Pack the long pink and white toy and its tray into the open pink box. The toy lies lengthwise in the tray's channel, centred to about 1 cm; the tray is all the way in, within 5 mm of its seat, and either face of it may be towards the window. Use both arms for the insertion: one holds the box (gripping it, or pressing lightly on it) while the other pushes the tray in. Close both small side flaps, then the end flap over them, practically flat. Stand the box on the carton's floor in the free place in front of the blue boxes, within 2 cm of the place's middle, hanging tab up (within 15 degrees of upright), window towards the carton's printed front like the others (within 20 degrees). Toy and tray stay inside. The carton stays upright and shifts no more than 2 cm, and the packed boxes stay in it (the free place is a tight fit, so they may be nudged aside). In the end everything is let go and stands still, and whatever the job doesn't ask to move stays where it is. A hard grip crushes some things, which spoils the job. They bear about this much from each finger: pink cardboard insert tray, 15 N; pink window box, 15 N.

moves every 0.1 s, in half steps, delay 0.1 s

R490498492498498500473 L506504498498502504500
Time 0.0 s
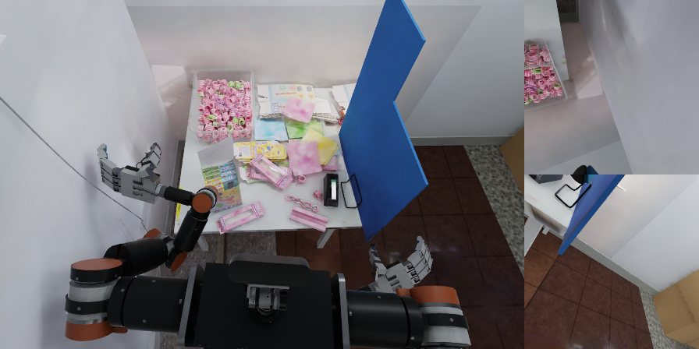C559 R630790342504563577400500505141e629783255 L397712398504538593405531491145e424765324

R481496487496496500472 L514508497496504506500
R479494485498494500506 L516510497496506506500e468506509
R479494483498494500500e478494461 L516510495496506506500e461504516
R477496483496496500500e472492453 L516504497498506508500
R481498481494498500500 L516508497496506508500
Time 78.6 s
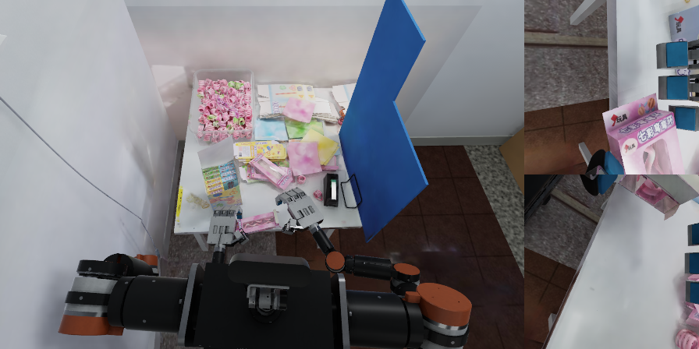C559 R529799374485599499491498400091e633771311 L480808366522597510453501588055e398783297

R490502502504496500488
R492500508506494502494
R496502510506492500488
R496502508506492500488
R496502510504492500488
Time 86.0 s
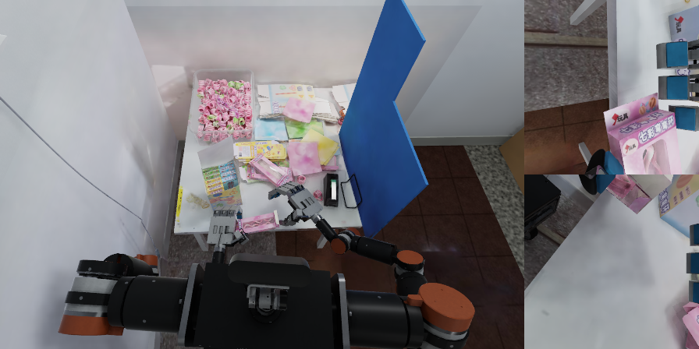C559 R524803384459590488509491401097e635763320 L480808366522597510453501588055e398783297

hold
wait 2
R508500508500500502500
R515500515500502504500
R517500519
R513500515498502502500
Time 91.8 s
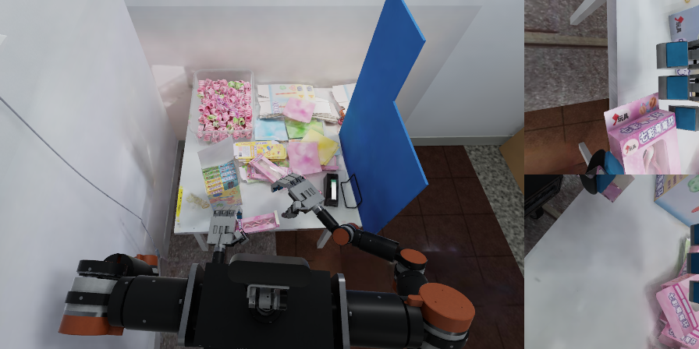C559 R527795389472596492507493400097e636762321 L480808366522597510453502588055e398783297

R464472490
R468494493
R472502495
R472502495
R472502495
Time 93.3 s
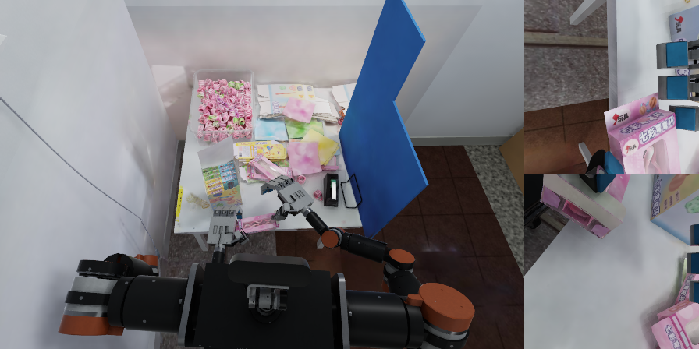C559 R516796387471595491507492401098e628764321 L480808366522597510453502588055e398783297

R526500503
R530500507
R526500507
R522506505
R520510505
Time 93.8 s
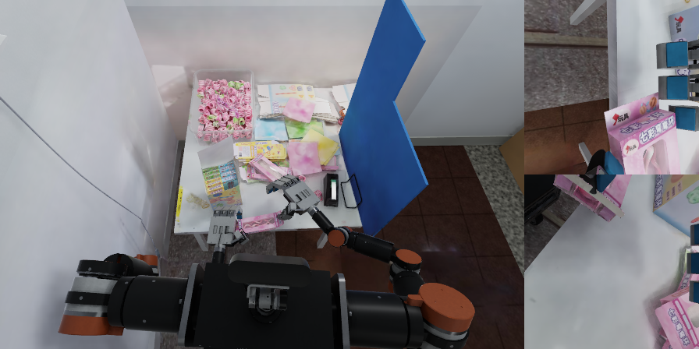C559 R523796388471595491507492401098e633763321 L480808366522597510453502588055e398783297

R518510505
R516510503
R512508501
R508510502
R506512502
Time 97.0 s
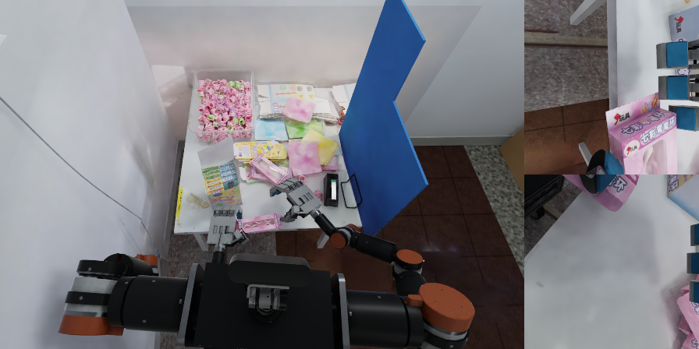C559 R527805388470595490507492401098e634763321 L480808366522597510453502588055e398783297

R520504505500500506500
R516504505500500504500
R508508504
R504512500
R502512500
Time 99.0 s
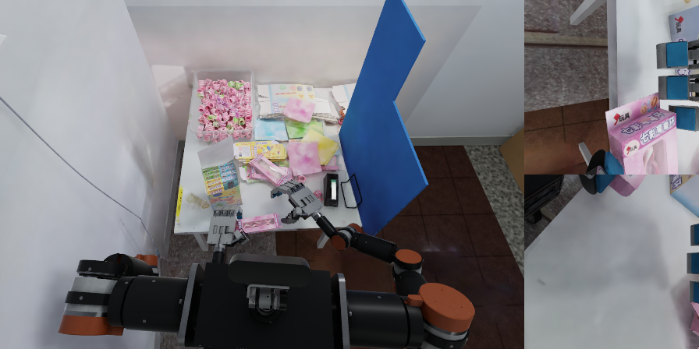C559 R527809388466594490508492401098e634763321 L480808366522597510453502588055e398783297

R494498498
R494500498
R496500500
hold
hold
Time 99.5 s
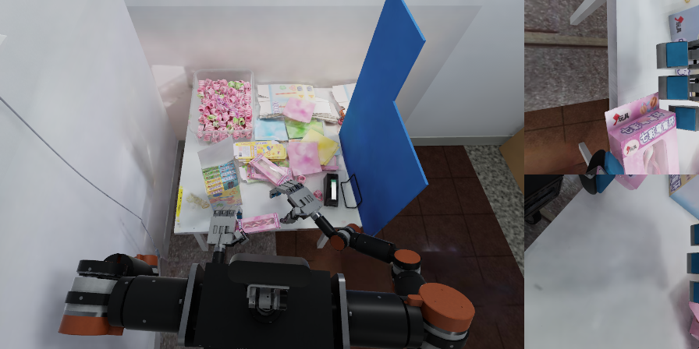C559 R526809388466594490507492401098e633763321 L480808366522597510453502588055e398783297

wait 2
R500498500
R500496500
R500494500
R500494500
R500496500
R502496500
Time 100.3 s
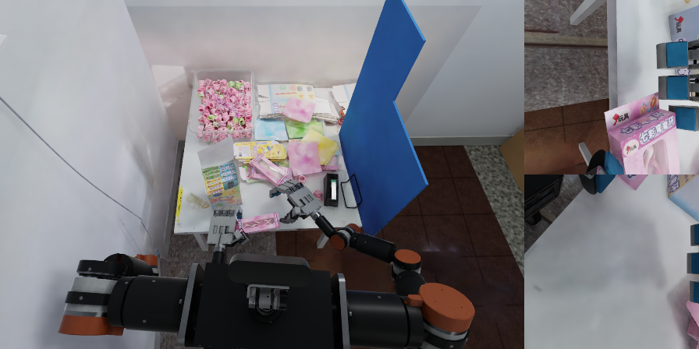C559 R526808388466594490508492401098e633763321 L480808366522597510453502588055e398783297

R502494500
R500496500
R498498500
R496498500
R496498500
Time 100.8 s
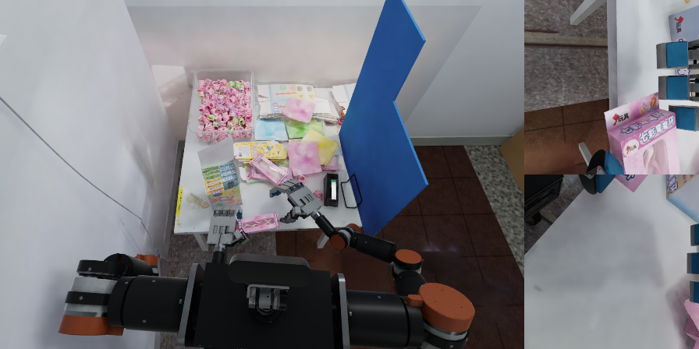C559 R526807388466594490508492401098e633763321 L480808366522597510453502588055e398783297

R496498498
R496500498
R496500498
hold
R496500500
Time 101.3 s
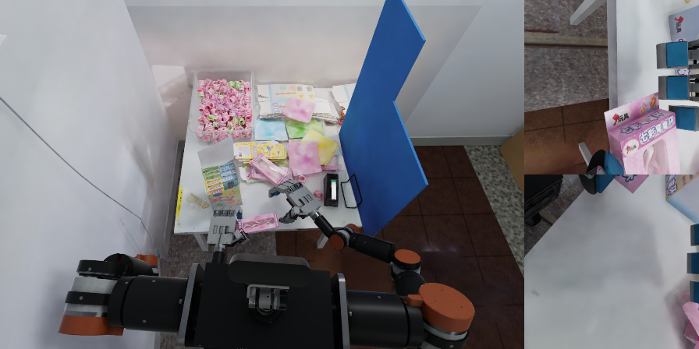C559 R525807388466594490508492401098e633763321 L480808366522597510453502588055e398783297

R496500500
R496500498
R500500500
R500500500
R502500500
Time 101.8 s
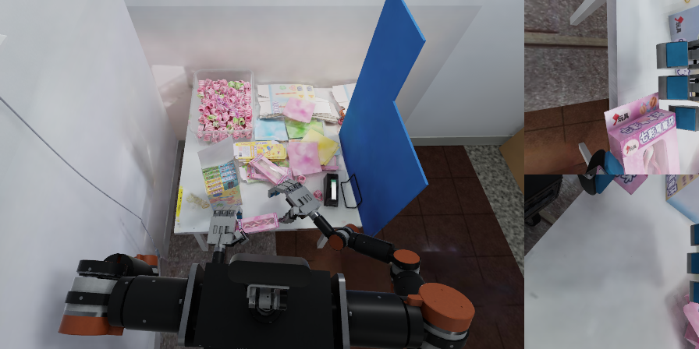C559 R524807388466594490507492401098e632763321 L480808366522597510453501588055e398783297

hold
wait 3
R510496492
R515492483
R519492481500500498500
R519492479
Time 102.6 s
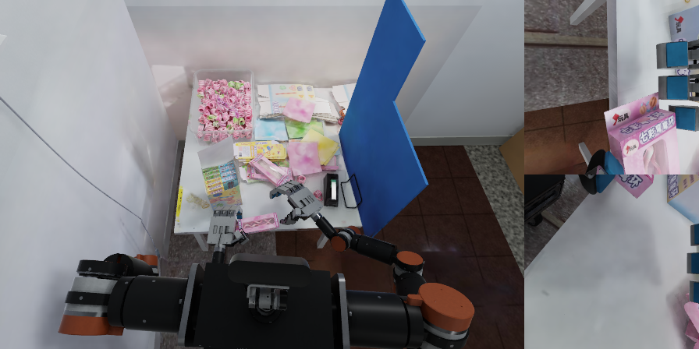C559 R527806386467594490508492401098e635764319 L480808366522597510453501588055e398783297

R511494487
R503498486
R501500476
R503500472
R503500476
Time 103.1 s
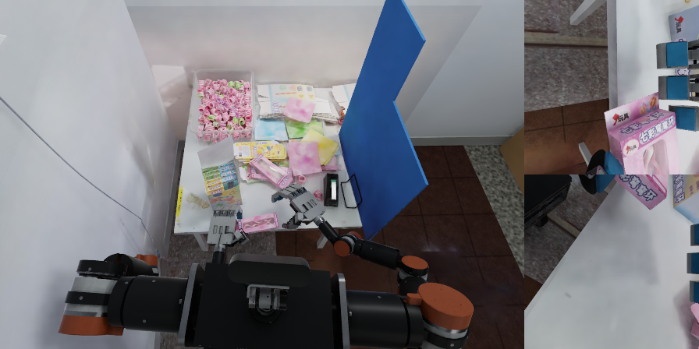C559 R529805380467594490508492401098e639765316 L480808366522597510453501588055e398783297

R501500478
R501500482
R495502486500504500500
R489502488502506500500
R485500487502506502500
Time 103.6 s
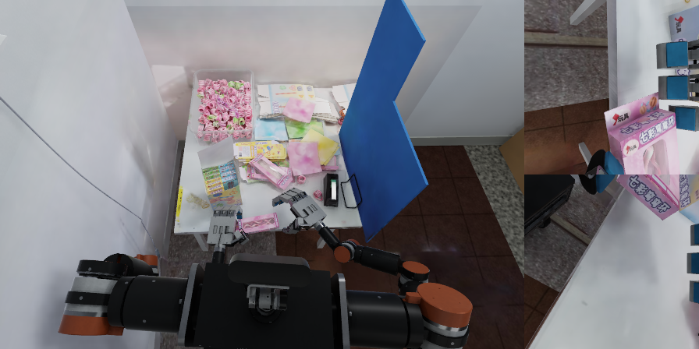C559 R529805376468594491506493400098e639768312 L480808366522597510453501588055e398783297

R490500490
R492502490500504500500
R492502492
R494500494500502502500
R494500498502504502494
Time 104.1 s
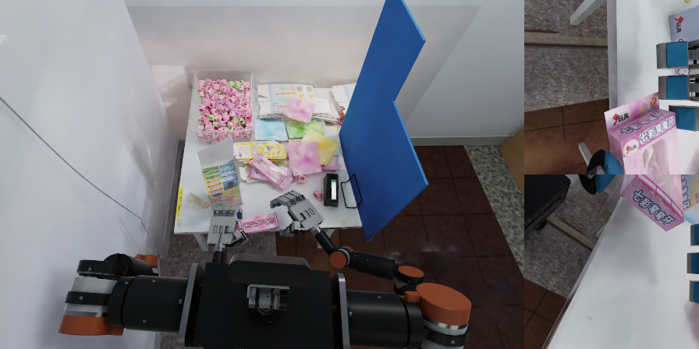C559 R526805373467594494502494400098e636771309 L480808366522597510453501588055e398783297

R492502498502504500494
R492502496500504500500
R494500498
R494500498500504500500
R494500498
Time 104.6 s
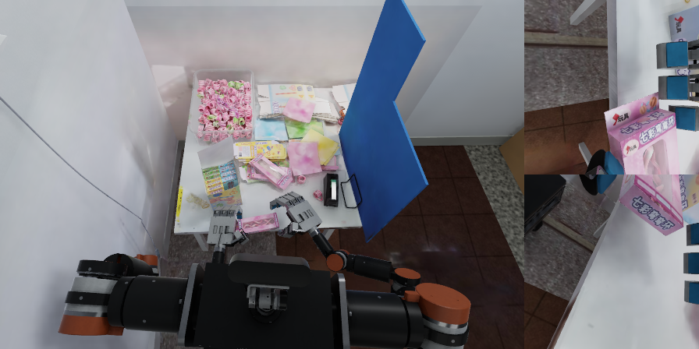C559 R524805373467594496498495400092e633773307 L480808366522597510453501588055e398783297

R494500496502502502500
R496500498
R496502498500502500500
R496502500
R494502498500502500500
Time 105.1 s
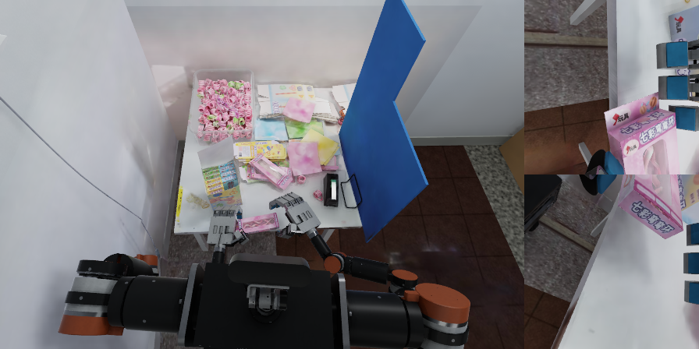C559 R523806372466594498496496400092e632774306 L480808366522597510453502588055e398783297

R496500498502504500500
R496500498
R494502498
R496502498500502500500
R496500498
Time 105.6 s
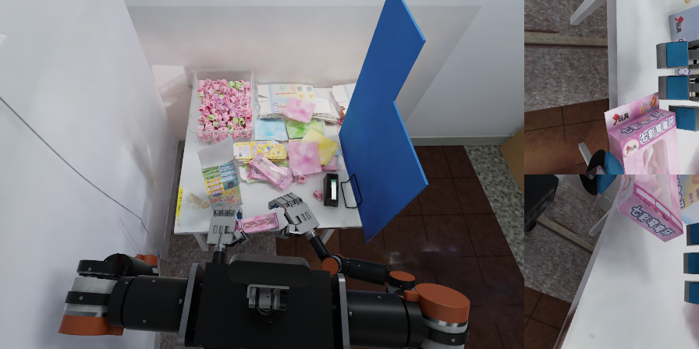C559 R522806372466594499494497400092e630775306 L480808366522597510453502588055e398783297

hold
hold
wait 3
R500500502500502500494
R498500504500502500494
R498500504500500500488
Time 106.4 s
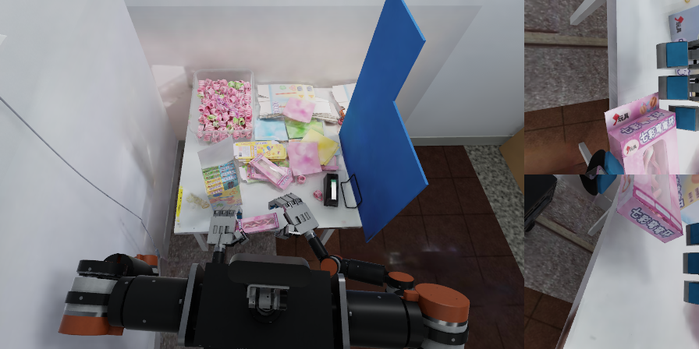C559 R521806372466594500493497400088e629775305 L480808366522597510453502588055e398783297

R498500506500500500488
hold
R500500502500500500488
R500500504500500500494
R498500504500500500488
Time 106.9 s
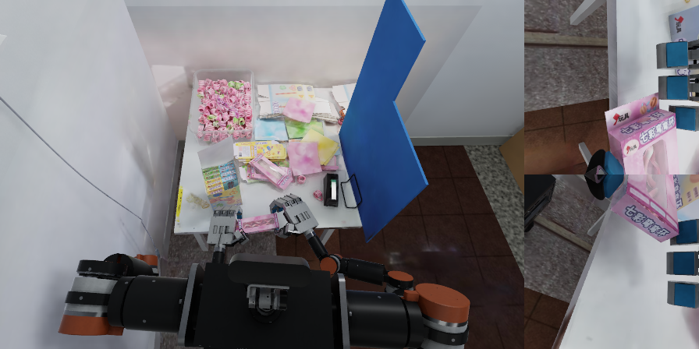C559 R521806373466594499493497400063e628775306 L480808366522597510453502588055e398783297

R498500504500500500488
hold
hold
hold
hold
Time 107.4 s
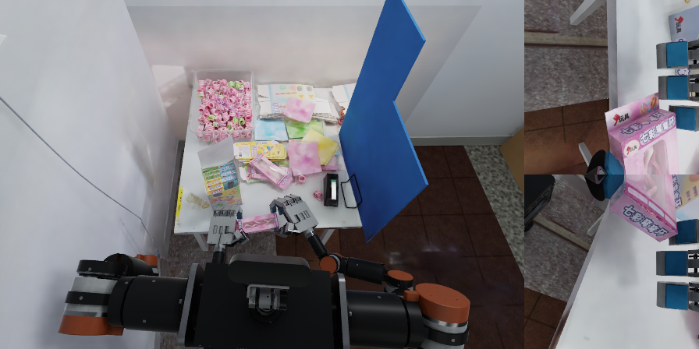C559 R521806374466594499493497400052e628775306 L480808366522597510453501588055e398783297

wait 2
L502500498500500500517
L502500494500500500517
L502500492500500500522
L502502492500500500517
R504498502500500506500 L500490496500504500508
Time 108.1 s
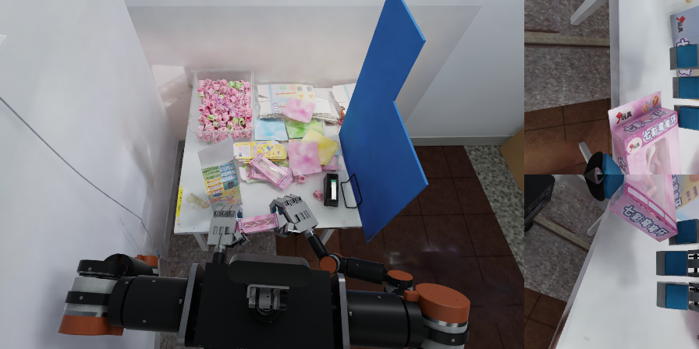C559 R521806374466594499493497400052e628775306 L481808365523597510453501588078e398783297

R506496502499500512500 L498480498500506500500
R506498502497500512500 L498478498500506500500
R506496502497500514500 L500478498500506502500
R506496502497500514500 L502474498502504500500
R508498502497498514500 L504472500502500496500
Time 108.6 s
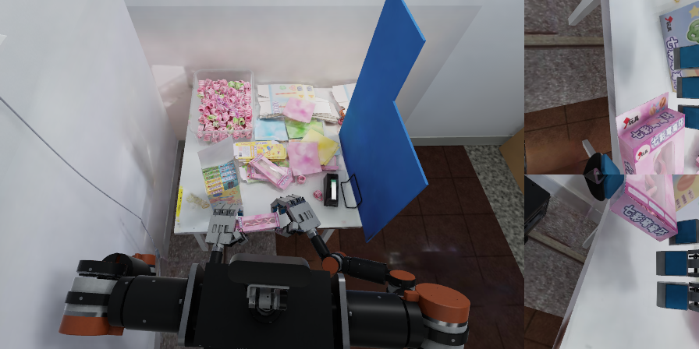C559 R522804374454589497494493400052e630774306 L481802364523597509458501591081e396783298

R508496502499498514500 L504474500
R506498504499500512500 L504478500500500498500
R504498502498500510500 L504480500500500496500
R506498502498500510500 L504482500
R506498502498500510500 L504482500500498498500
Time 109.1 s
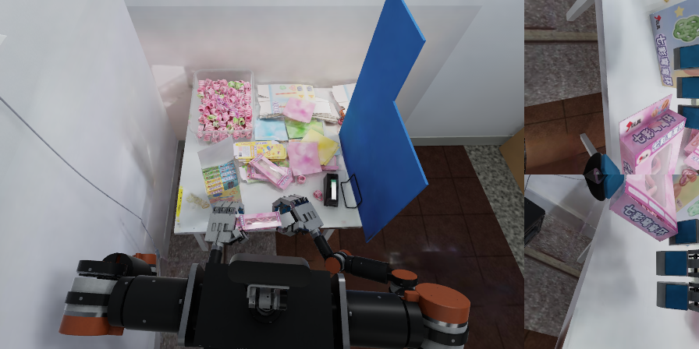C559 R523803374443582494496490401052e632774307 L482796363525596510458502591081e397783298

R504498500498500508500 L504484500
R502498500498500508500 L504486500502500498500
R504500500498500506500 L504488500
R504500500500500504500 L502490500
R502500502500500504500 L502490500500500498500
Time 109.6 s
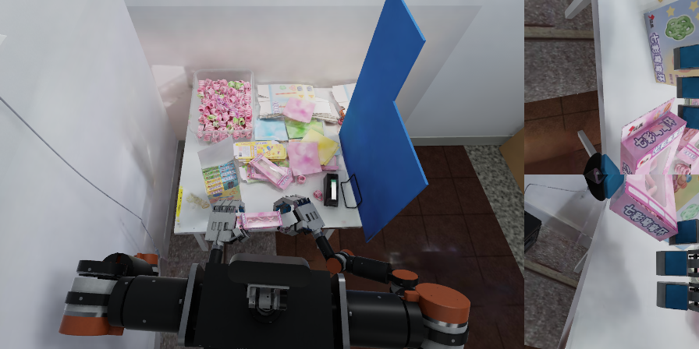C559 R524803374437577493497488401052e632774307 L482793364526596511457502590082e398782298

R502500502498500504500 L504492500
R502498500498500506500 L504492500
L502492500
R502500500500498504500 L502492500500498498500
L502494500
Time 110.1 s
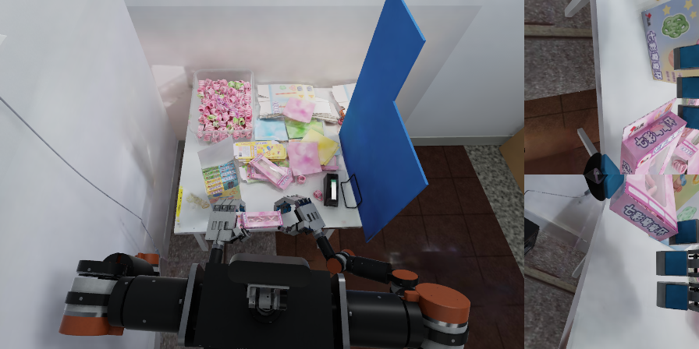C559 R524802374434574492498487401052e632774307 L483790363528596511457502590082e399782298

L502496500
R500500500500500502500 L502496500
R502500500500500504500 L502496500
R502500500 L502496500
R500498500498500502500 L500496500
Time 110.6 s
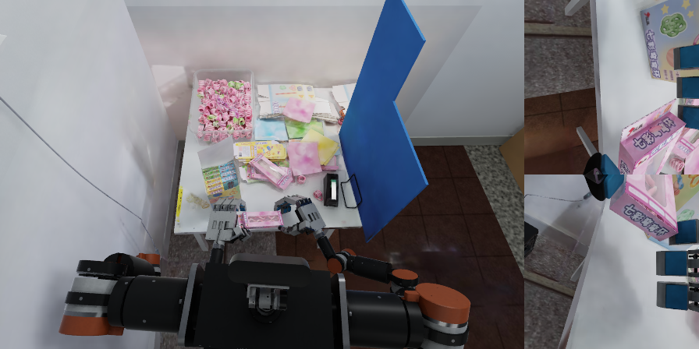C559 R525802374432573492498487401052e632774307 L484789363528595511457503590082e400782298

R500498500498500504500 L500494500
L502494502500500498500
R502500500500500504500 L502496502
L502496500
R502500500498500504500 L502496500
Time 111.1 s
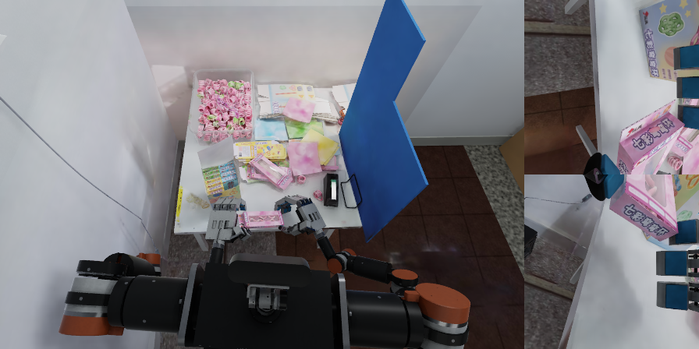C559 R525802374431571492499487401052e632774307 L484788364529595511457503590082e401782298

R502498500 L502496500
R502498502500500504500 L502496500
hold
hold
hold
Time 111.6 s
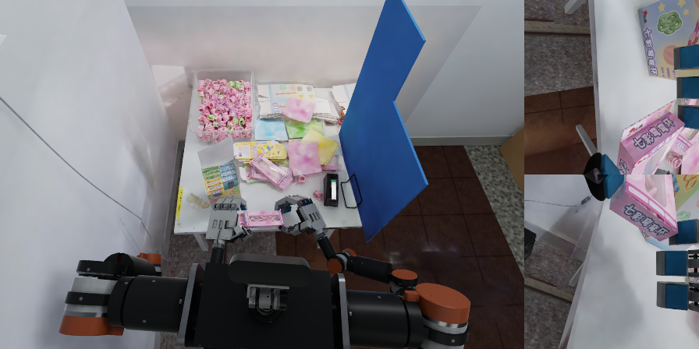C559 R525802375429570491499486401052e632774307 L485787364529595511457503590082e401782298

hold
hold
hold
L498498502500500498494
L498498504500498498494
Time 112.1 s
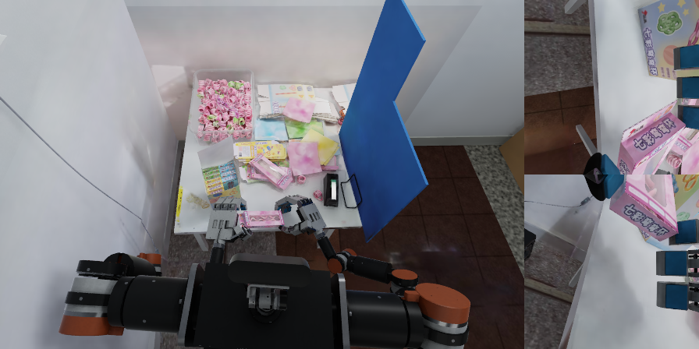C559 R525802375429570491499486401052e632774307 L485787364529595511457503590082e401782298

L498500502500498500494
L498500502500500500489
L498500504498500500490
hold
L498500502500498500490
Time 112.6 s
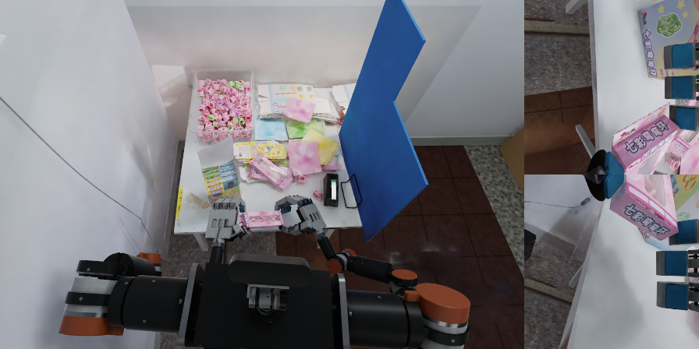C559 R525802375429569491499486401052e632774307 L484787365529595510456504590064e401782299

L498500504500498500494
hold
L498500502498500500496
L500500500498500500495
L500500500500500500506
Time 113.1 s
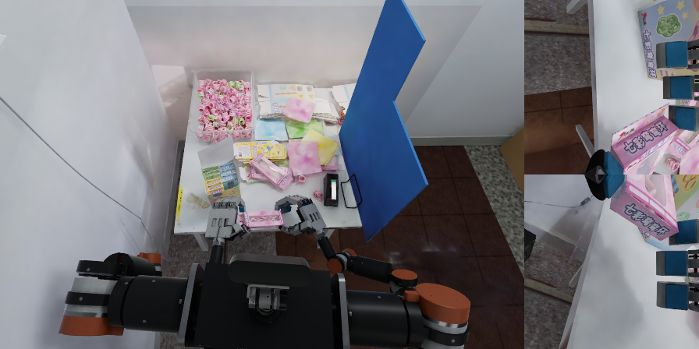C559 R525802375429569491499486401052e632774307 L484787365530595510455505589056e402782299

hold
hold
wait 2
R500500496500500500521
R500500494500500500521
R502500492500500500527
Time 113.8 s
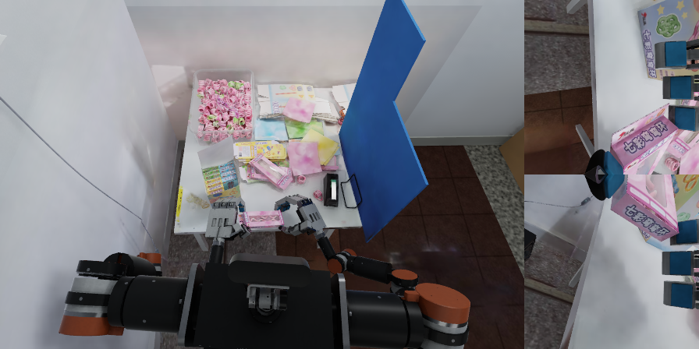C559 R525802374429570491499486401062e633774307 L484787365530595510455505589057e402782299

R502500492500500500521
R512496499500500500510
R522492507
R527490511
R524488509
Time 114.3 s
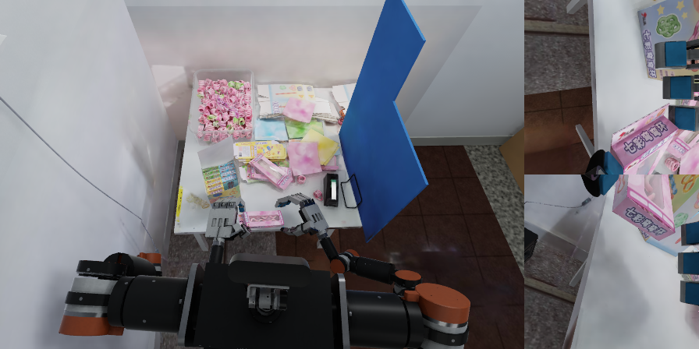C559 R528801374429570491499486401084e636773306 L484787365530595510455505589057e402782299

R524488509
R524490509500502498500
R522492507
R522490505500502496500
R524488505502502490500
